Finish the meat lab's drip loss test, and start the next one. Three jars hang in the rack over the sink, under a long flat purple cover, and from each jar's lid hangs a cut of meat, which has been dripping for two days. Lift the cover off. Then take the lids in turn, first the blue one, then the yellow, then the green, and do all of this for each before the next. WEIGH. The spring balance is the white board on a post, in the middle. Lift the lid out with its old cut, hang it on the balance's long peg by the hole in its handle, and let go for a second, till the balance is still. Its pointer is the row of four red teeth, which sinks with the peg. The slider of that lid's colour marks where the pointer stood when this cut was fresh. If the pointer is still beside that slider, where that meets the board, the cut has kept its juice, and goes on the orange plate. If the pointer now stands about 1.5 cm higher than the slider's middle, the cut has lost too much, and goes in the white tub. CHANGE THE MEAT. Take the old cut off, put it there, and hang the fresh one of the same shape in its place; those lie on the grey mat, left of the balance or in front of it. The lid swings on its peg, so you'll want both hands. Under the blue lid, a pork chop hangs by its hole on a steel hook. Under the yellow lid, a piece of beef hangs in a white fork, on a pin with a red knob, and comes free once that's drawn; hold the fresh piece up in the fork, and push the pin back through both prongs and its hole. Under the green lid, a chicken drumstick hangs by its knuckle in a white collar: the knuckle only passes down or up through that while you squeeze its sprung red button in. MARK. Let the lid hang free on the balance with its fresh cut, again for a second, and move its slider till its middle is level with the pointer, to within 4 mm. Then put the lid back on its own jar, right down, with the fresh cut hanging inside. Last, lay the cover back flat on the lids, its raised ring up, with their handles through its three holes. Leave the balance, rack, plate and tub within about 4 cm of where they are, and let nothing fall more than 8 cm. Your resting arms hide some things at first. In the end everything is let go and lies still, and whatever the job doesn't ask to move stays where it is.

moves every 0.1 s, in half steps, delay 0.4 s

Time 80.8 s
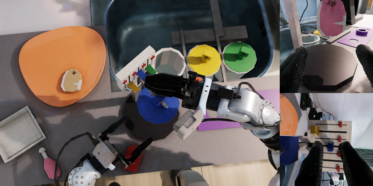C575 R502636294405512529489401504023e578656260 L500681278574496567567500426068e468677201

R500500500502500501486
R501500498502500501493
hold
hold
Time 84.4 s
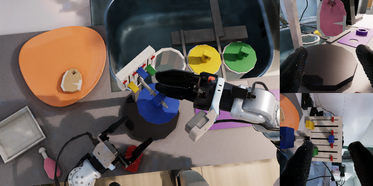C575 R508632292405515529488401512049e582653258 L500681278574496567567500426068e468677201

R513508500459500498500
R512508501457502498500
R512512501457502498500
R512514501457502498500
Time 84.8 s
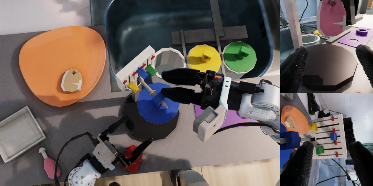C575 R511633291406521526488406532049e583652258 L500681278574496567567500426068e468677201

R512516501457504498500
R512516503457504498500
R512518503457502498500
R514520502457502498500
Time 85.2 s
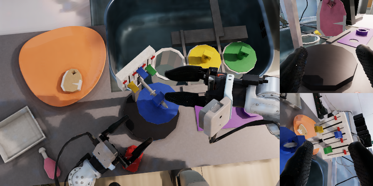C575 R512634291406528519486417554049e584650259 L500681278574496567567500426068e468677201

R514524502457502498500
R512524501459502498500
R512524501459502498500
R510526501459502498500
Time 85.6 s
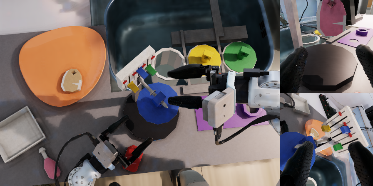C575 R514636290406533511486435575049e584649259 L500681278574496567567500426068e468677201

R510528501457502498500
R511530499457502498500
R511532499457502498500
R511532499457502498500
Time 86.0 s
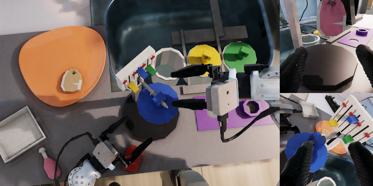C575 R516640290407536504486455588049e584648260 L500681278574496567567500426068e468677201

R506526500470500497500
R504524499473500498500
R504522499473500498500
R504520499473500498500
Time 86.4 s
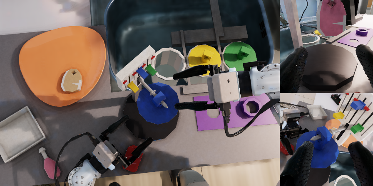C575 R518643290407537497487474596049e584648260 L500681278574496567567500426068e468677201

R499520498480500498500
R493518496484500497500
R490516497486500498500
R492514500488502499500
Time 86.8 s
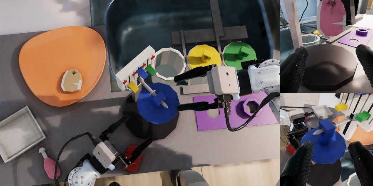C575 R519647290407537491487492599049e583649260 L500681278574496567567500426068e468677201

R496510501494502500500
R498506499
R500506500
R500504500
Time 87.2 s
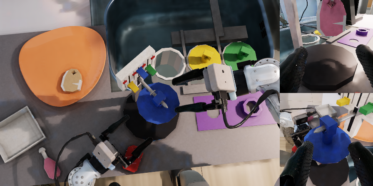C575 R518649289408537488486499599049e582649260 L500681278574496567567500426068e468677201

R500506500
R500506500
R500504500
R500504500
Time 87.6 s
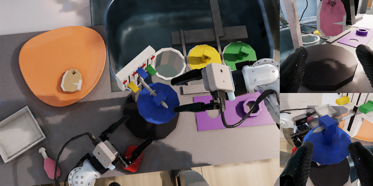C575 R517650289408536488487500599049e582650260 L500681278574496567567500426068e468677201

R500506500
R500506500
R500504500
R500504500
R500506500
R500506500
R500504500
R500504500
R500506500
R500506500
R500504500
R500504500
R500506500
R500506500
R500506500
R500504500
R500506500
R500504500
R500504500
R487510496
R474516490
R474518488
R478516491
R481514494
R481512494
R488508499
R488506499
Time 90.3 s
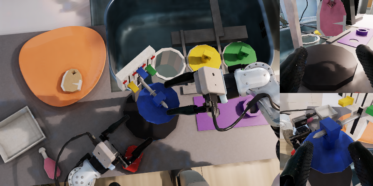C575 R513651288407536488487500599049e580651261 L500681278574496567567500426068e468677201

R486506498
R484508499
R488506499
R492506500
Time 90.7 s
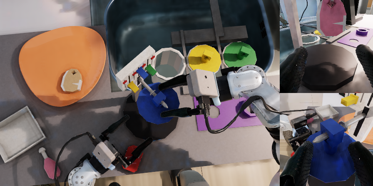C575 R510653287407536488487501599049e579653261 L500681278574496567567500426068e468677201

R496504501
R496504501501500498460
R498502501501500498460
R498502501501500498474
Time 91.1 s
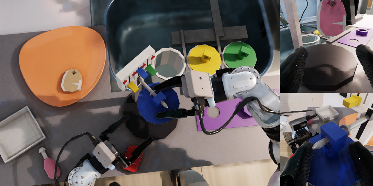C575 R508653286407535487487501599049e578653262 L500681278574496567567500426068e468677201

R499502502501500498490
R499502502501500498490
R500502500501500498490
hold
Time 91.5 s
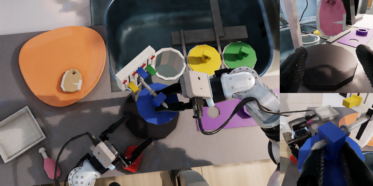C575 R508653287407536488487501599020e578653262 L500681278574496567567500426068e468677201

hold
hold
hold
R512500487
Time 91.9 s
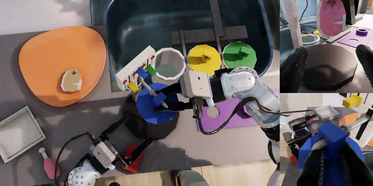C575 R508654287407536488487501599020e578653262 L500681278574496567567500426068e468677201

R524496474
R534492462
R535486460
R535490460499508504490
R532494462499516504490
R527494473499528502490
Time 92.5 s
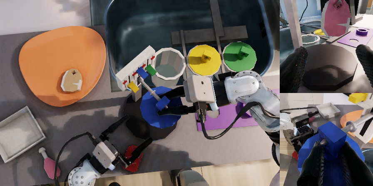C575 R511654283408538488487501599020e581654259 L500681278574496567567500426068e468677201

R523494486501536502490
R517498511499542502490
R512500529499542502490
R507502552498542501490
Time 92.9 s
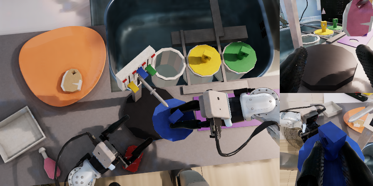C575 R517654277407537494494502600020e586655253 L500681278574496567567500426068e468677201

R505504562496542501490
R503506574496544501490
R503510576494544498490e479500521
R502512578494544498490e481496523
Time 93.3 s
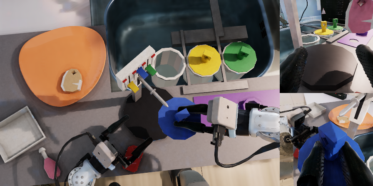C575 R519653281409536521522500598020e586659250 L500681278574496567567500426068e468677201

R500512577494542500490
R498508579495542503490
R498510579494542500490
R500514577494542498490
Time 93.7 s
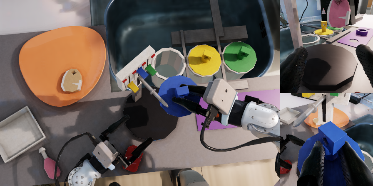C575 R520653295418537545548500588020e581660255 L500681278574496567567500426068e468677201

R502514578494544498490e466494523
R505514581497544497490e467492521
R503510580498544499490
R501518567498538499490
